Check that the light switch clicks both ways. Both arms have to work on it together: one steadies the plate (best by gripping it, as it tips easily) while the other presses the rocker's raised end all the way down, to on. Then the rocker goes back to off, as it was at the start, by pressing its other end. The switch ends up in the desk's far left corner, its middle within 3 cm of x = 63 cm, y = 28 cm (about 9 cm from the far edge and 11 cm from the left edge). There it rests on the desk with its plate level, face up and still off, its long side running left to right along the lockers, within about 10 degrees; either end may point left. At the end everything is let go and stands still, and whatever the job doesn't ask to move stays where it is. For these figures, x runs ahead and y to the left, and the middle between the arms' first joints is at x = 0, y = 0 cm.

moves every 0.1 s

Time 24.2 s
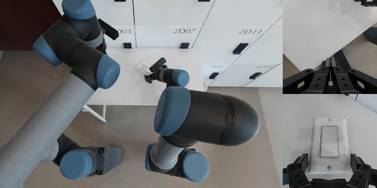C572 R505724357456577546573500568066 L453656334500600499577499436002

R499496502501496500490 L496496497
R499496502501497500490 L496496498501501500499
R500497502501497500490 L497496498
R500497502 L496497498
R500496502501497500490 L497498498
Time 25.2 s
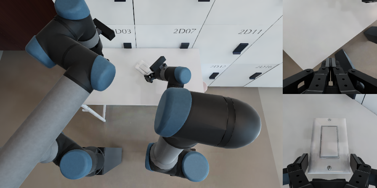C572 R505723358453577543568501574066 L450653333500600499576499435002

R500498501500499500490 L498498499
L498498499
R499499501500498500490 L498497499501501500499
R499499501500498500490 L498497500
L498498500
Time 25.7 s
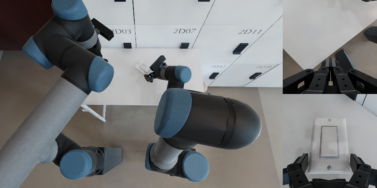C572 R504723358452577542566500575066 L450652332500600500576500435002

R499500500500498500490 L498499499
L498498499
L498499499
hold
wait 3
R497500502500498500490
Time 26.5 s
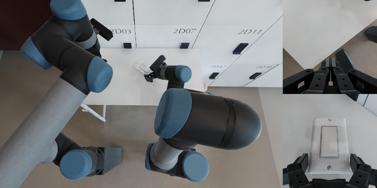C572 R504722358451577542565500576066 L449652332500600500576500435002

R490499510500495500490
R478499522500491500490
R464499532500488500490
R450499539500484500490
R437499541500481500490
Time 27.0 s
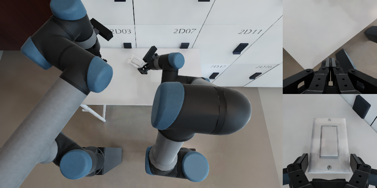C572 R491721371445577533551500586066 L449652332500600500576500435002

R426499540500479499490
R417500536499479499490
R411500530499479500490
R409500522499479500490
R410501513500480500490
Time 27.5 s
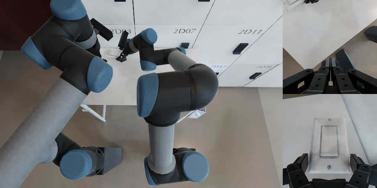C572 R458720387438577515524500597066 L449652332500600500576500435002

R417501506500482500490
R428502500500485501490
R445502496500488501490
R465502496500492500490
R484503497499496500490
